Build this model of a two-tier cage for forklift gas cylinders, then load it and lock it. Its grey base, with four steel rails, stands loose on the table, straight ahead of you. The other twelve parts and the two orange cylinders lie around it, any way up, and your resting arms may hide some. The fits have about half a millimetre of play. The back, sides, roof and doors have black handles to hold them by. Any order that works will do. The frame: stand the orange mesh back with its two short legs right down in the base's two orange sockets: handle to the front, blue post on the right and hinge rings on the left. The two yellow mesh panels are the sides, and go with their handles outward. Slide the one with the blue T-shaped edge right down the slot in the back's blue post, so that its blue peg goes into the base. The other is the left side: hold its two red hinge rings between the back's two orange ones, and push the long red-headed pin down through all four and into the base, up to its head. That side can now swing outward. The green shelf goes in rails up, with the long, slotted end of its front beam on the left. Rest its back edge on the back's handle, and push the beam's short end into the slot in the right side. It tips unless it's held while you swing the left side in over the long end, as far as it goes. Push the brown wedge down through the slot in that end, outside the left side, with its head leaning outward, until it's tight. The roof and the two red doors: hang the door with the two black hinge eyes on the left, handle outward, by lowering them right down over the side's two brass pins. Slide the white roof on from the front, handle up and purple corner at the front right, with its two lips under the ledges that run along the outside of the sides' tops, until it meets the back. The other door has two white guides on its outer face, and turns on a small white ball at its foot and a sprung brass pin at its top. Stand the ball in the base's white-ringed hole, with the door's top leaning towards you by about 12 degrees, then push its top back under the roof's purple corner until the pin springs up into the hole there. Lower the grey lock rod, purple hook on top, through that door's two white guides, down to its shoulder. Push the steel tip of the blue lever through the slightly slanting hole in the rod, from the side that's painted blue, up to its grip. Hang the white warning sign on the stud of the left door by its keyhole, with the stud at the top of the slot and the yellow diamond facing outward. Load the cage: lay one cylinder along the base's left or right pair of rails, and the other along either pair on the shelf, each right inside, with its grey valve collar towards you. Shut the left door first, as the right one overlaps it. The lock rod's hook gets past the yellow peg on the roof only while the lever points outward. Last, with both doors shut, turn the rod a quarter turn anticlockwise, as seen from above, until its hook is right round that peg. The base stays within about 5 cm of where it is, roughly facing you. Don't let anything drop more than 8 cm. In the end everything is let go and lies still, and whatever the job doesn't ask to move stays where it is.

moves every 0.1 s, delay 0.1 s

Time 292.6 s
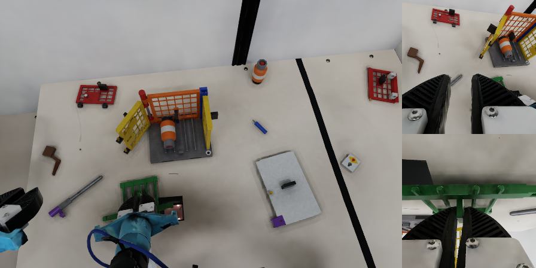C565 R461663286487573567402501480006 L422620280526561575595469492021

R510468520502502500494 L500499513496493488500
R512469524501503501494 L500500514496493488500
R516466529501503501494 L501500515495493486500
R511472522 L500500512496494490500
R512472522 L501500512496494490494
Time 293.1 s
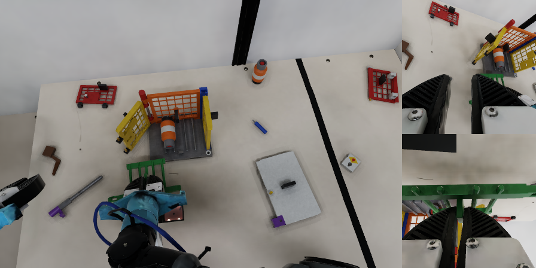C565 R467653295489573568401501483006 L422620285530561573588452503021

R515471524502501501494 L502501513496494490494
R518468528502502501494 L502501515495493488500
R514474522502501502494 L501501512496495491500
R513480525502501502494 L502502513496494489500
R513484530502500502494 L503503515495493488500
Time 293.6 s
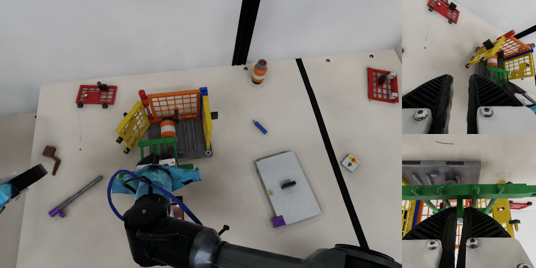C565 R474645305492572569401501486006 L423620290534561572579440513015

R514487531502500501494 L503503516494493487500
R510495534 L504503519492491485500
R505503535502500501494 L506504522491490483500
R500504529 L508506524490489481495
R495504521 L509508525489488481495
